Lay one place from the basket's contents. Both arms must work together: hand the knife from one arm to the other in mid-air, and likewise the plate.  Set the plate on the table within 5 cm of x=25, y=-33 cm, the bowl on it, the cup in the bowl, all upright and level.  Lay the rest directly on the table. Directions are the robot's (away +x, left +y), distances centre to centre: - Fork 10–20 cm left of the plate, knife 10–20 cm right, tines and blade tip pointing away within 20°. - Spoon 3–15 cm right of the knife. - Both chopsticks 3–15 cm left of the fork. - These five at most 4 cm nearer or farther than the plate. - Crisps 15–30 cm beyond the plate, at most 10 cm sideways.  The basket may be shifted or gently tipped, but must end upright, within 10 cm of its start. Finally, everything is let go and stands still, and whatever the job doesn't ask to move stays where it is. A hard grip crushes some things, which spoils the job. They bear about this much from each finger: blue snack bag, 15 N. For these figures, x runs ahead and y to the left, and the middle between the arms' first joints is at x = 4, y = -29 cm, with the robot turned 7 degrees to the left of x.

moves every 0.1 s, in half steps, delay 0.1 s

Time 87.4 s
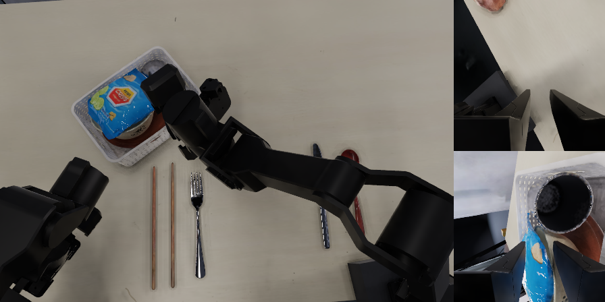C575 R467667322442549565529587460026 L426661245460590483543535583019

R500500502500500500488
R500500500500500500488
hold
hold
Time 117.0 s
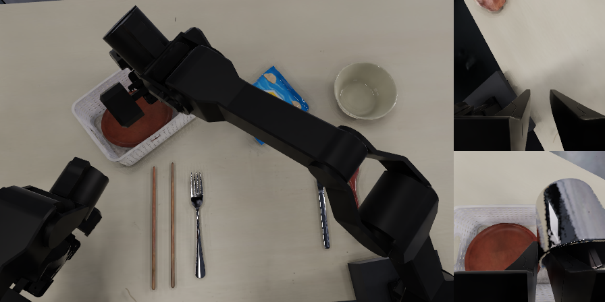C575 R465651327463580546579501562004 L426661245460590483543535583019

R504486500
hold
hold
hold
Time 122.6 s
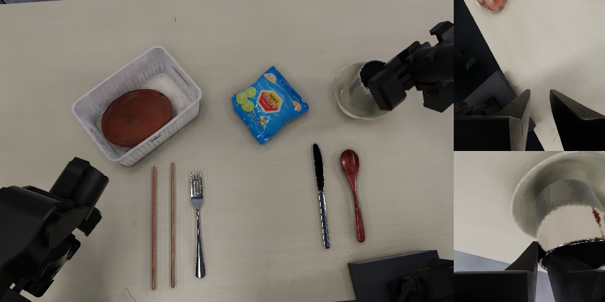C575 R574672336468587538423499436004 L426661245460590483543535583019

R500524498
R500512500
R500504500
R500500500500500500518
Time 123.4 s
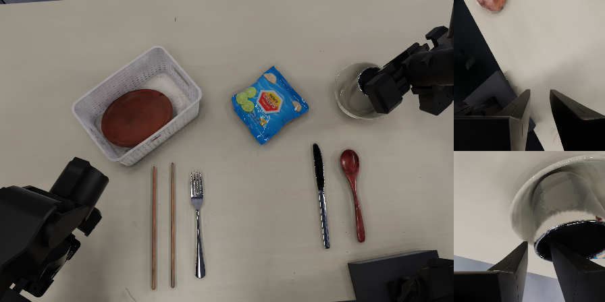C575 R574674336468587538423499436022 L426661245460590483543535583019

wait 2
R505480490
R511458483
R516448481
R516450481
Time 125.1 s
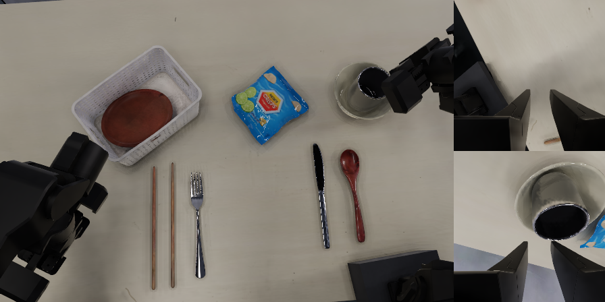C575 R577664332468587538423499437022 L434662258476596484536524590019

L571520662518464453500
L561522665520466453500
L546522652517470457500
L532518623515476467500
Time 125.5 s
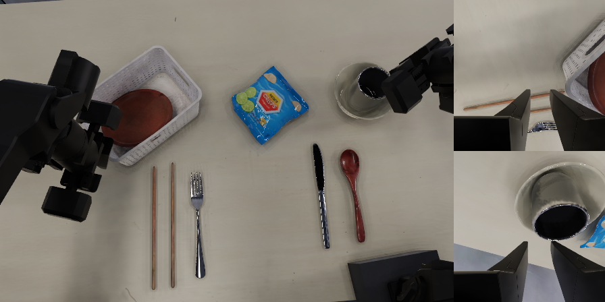C575 R577664332468587538423499437022 L446667290509599495517504598019

L518510576508486481500
L508504531503496492500
L502500506
hold
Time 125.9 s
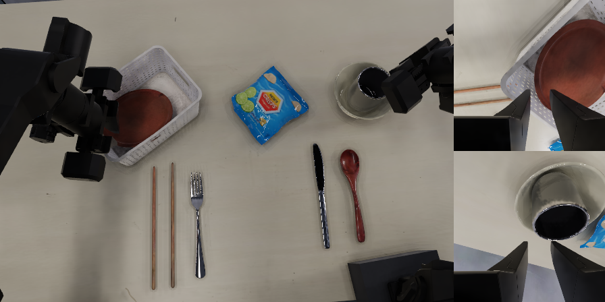C575 R577664332468587538423499437022 L448669300518598498511500599019

hold
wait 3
L504512500
L506524500
L506532500498498500500
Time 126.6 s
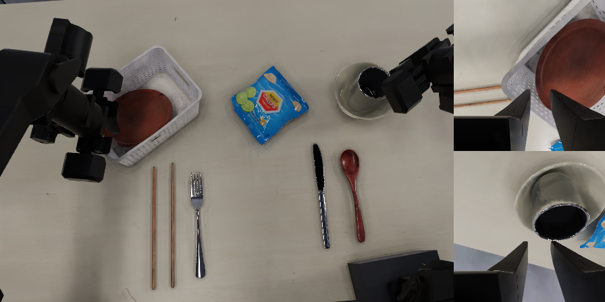C575 R577664332468587538423499437022 L449671300518598498511499599019

L506532500
L506530500498498502500
L506524502
L504524500
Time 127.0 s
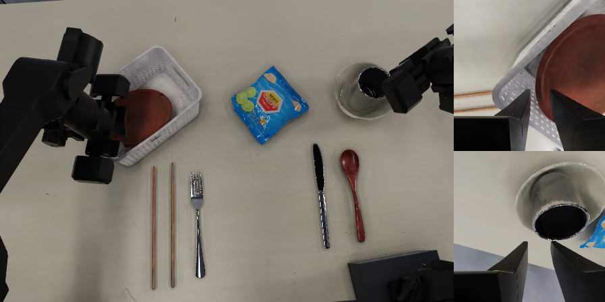C575 R577664332468587538423499437022 L450677300518598498511501599019

L504526498
L504532498
L504524500
L502512500
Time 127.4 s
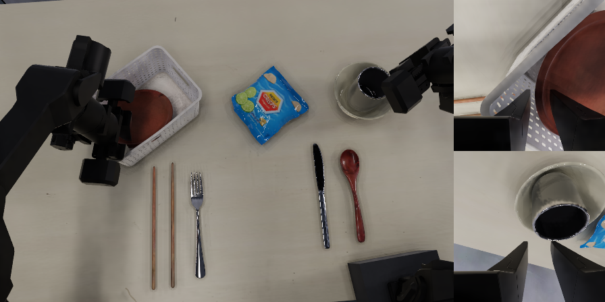C575 R577664332468587538423499437022 L451682300518598498510501599019

hold
L498502498498500500481
L498502498498500500481
L500500498498500500492
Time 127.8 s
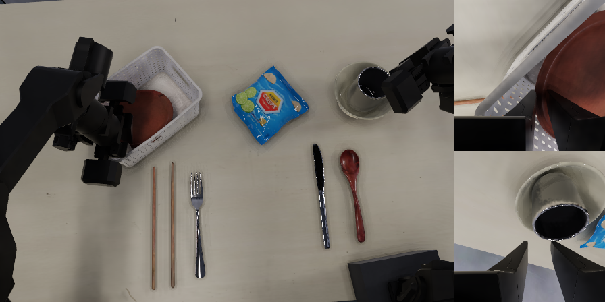C575 R577664332468587538423499437022 L451682300518598497510501599008

L500500500500500500492
L498502500500498500492
L496484504502500500492
L491466507504500500492
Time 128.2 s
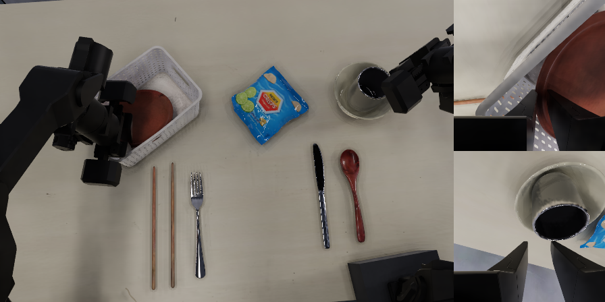C575 R577664332468587538423499437022 L451681300518598498510501599008

L491452509508500499493
L491450507508500499494
L498438504508500497495
L502426500510500497500
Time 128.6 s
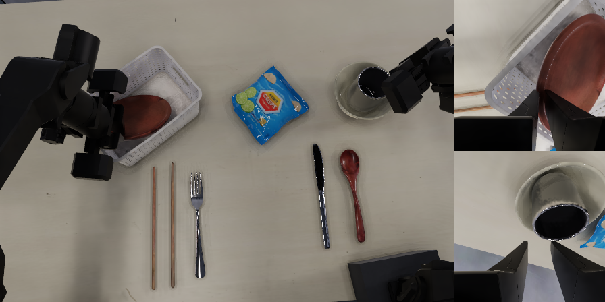C575 R577664332468587538423499437022 L449671302518598503509495599003

L506416498512500497500
L508412501512500497500
L506416498510500497497
L506422498510500499497
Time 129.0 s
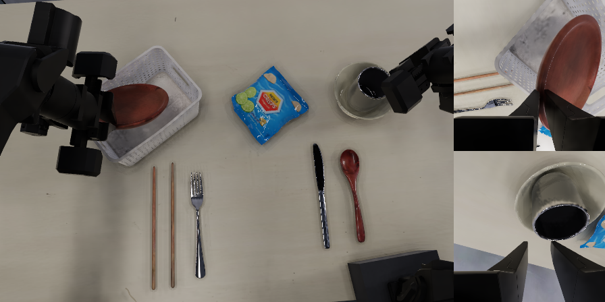C575 R577664332468587538423499437022 L450652302521597511510487599003

L504454500506500498497
L502486500
hold
hold
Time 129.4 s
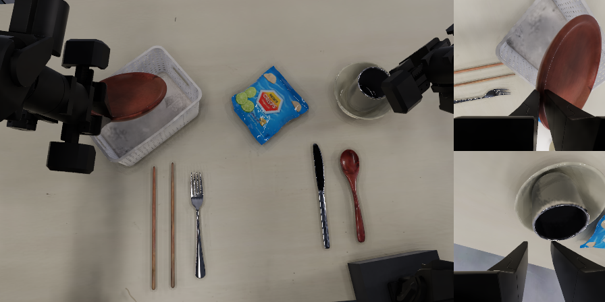C575 R577664332468587538423499437022 L451649302521597513509485598003

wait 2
L520496500506512498497
L569486495524540496497
L628470484545574490497
L667458465561598487497
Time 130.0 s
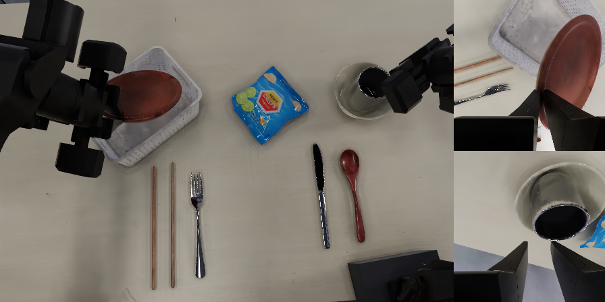C575 R577664332468587538423499437022 L463646301528594521533470590003

L669450445565600485497
L644454435557586487497
L590468449539556489497
L538486477516524495497
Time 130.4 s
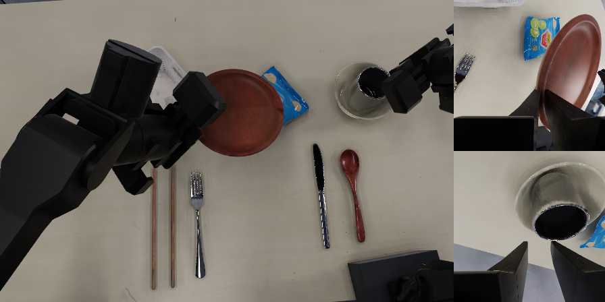C575 R577664332468587538423499437022 L492638290553579530569439540003

L504496496504504500497
hold
hold
hold
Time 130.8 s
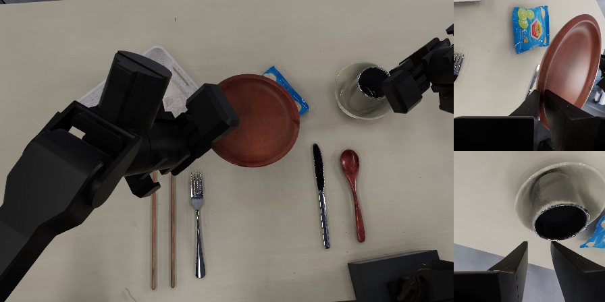C575 R577664332468587538423499437022 L492638290554579530569438538003

hold
R492494497502496498500
R475484490506486494500
R447466482515470491500
R426450470521454486500
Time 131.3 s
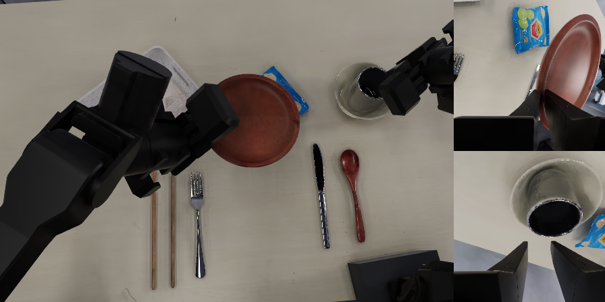C575 R570660330466586539433507426022 L492638290554579530569438538003

R409438457528442480500
R396432440532432478500
R394430425536426477500
R397430411540424475500
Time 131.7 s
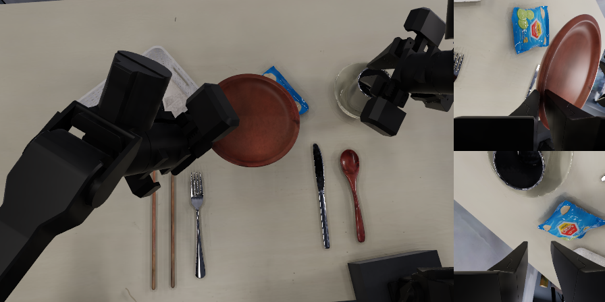C575 R552647320460583540470529409022 L492638290554579530569438538003

R406434400544422477500
R418442395544424479500
R432450394544428481500
R446458399541434483500
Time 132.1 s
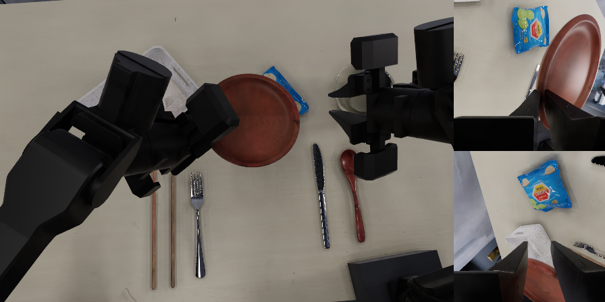C575 R534635300449577539524556421022 L492638290554579531569438538003

R459466408537442487500
R472476424531452490500
R483482442525464494500
R491490465514478495500
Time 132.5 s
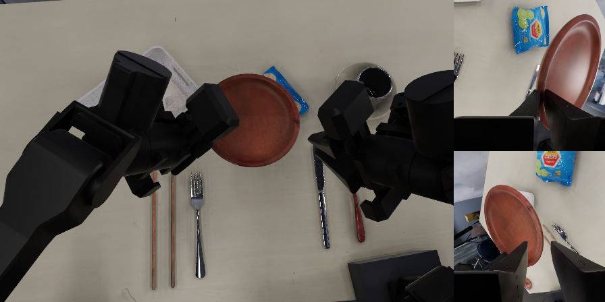C575 R527629284441572536553569450022 L492637290554579531569438538003

R497496488506492498500
hold
hold
hold
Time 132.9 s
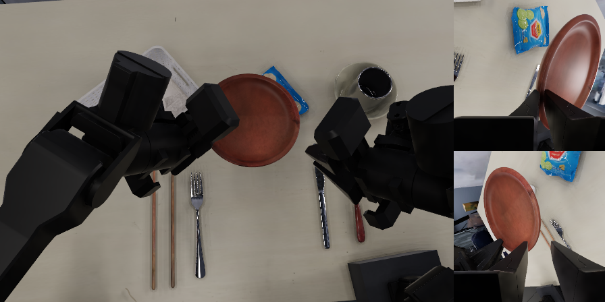C575 R527629283441572536554569452022 L492637290554579531569438538003

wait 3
R496508506502500500506
R491516509502500500506
R489520511
R489518511
